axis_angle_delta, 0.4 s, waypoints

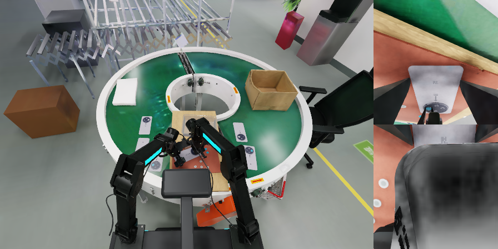R 400 -52 75, 0 0 -100, 92 40 0, 11. L 371 42 72, 17 -36 -92, 90 44 -1, 73. Camera -104 27 922, 64 -2 -76, -1 -100 2

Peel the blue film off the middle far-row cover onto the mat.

right position: 1.5 -1.4 1.7; rotation: 0.11 -0.06 -0.99 1.9; gripper: 0.0
left position: 0.4 -0.3 0.1; rotation: -0.35 -0.89 -0.30 1.6; gripper: 5.8
